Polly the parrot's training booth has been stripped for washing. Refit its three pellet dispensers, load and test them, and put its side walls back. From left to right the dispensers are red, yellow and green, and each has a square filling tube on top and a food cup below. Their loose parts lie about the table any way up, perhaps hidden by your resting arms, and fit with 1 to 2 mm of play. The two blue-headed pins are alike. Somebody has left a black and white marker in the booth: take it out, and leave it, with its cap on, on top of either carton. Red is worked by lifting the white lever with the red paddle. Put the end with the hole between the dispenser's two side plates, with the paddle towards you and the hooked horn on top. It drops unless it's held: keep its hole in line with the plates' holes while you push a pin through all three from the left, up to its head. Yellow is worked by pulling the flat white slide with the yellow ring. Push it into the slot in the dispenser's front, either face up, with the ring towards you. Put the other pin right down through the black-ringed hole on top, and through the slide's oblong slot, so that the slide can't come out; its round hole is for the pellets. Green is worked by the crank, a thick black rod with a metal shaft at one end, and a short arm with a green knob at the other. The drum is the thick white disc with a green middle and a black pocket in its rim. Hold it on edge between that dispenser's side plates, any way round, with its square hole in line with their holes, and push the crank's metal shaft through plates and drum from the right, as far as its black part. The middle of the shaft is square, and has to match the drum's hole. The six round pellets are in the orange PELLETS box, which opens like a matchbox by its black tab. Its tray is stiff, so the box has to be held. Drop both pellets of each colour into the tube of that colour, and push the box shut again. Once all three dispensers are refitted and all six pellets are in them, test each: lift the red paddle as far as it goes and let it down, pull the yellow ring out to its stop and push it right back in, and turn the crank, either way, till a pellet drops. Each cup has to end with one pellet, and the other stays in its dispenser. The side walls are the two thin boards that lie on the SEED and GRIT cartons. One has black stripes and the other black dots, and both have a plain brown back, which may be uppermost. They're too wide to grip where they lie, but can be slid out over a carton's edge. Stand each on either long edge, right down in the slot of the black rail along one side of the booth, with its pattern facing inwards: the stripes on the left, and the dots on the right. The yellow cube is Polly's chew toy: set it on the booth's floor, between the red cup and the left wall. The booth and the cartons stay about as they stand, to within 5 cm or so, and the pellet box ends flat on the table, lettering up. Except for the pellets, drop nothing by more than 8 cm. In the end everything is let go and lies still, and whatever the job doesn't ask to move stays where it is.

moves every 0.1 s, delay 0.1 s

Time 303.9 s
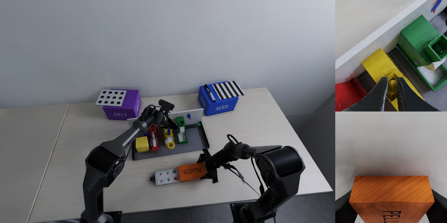C552 R533718319449586494513501401072 L496689375524588541586501448012

R500499504500505499490
R500499504500504499490
R501500504499505499490
R501499505500505500490
R501499504500505500490
R500499504500505499490
